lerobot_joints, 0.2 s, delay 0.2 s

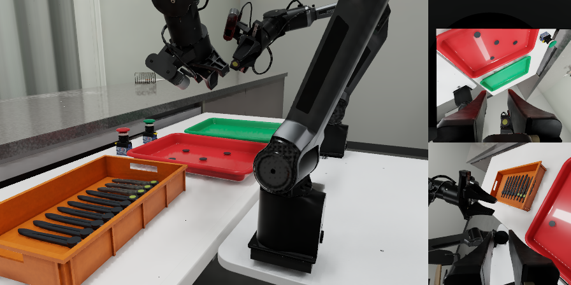R joints 17 68 -49 69 59 -27, 202 -45 264, 16 89 -43, 40 -46 -79, 20. L joints -11 73 -53 -47 64 -65, 222 89 231, 11 -70 -71, 89 -25 38, 31. Camera -89 745 293, 39 -88 -27, -91 -41 0
{"right_j1.pos": 17.3, "right_j2.pos": 68.2, "right_j3.pos": -48.8, "right_j4.pos": 68.9, "right_j5.pos": 59.3, "right_j6.pos": -26.9, "right_grip.pos": 20, "left_j1.pos": -11.1, "left_j2.pos": 73.4, "left_j3.pos": -53.1, "left_j4.pos": -46.6, "left_j5.pos": 64.1, "left_j6.pos": -64.7, "left_grip.pos": 31}

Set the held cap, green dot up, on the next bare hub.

{"right_j1.pos": 19.1, "right_j2.pos": 66.7, "right_j3.pos": -45.9, "right_j4.pos": 91.6, "right_j5.pos": 60.2, "right_j6.pos": -33.7, "right_grip.pos": 15, "left_j1.pos": -12.2, "left_j2.pos": 71.4, "left_j3.pos": -47.7, "left_j4.pos": -71.7, "left_j5.pos": 64.9, "left_j6.pos": -58.7, "left_grip.pos": 32}
